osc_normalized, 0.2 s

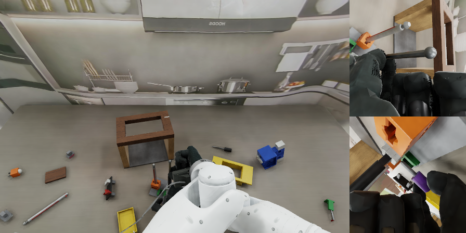R 373 30 23, 11 44 -89, -29 -85 -45, 12, tips -13 -137 174, -15 -162 174, -15 -132 119, 0 -126 108, 13 -127 98. L 430 0 119, -8 59 -80, 99 -1 -11, 0, tips 0 149 182, -2 158 173, -9 142 118, 2 139 106, 16 129 87. Camera 96 -6 694, 72 1 -69, 3 -100 1

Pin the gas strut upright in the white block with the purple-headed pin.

[0.025, -0.007, 0.000, 0.000, -0.012, 0.001, 0.86, 0.000, 0.000, 0.000, 0.000, 0.000, 0.000, 0.000, 0.000, 0.000, 0.000, 0.000, 0.000, 0.000, 0.000, 0.000, 0.000, 0.000, 0.000, 0.000, 0.000, 0.000, 1.00, 0.000, 0.000, 0.000, 0.000, 0.000, 0.000, 0.000, 0.000, 0.000, 0.000, 0.000, 0.000, 0.000, 0.000, 0.000]
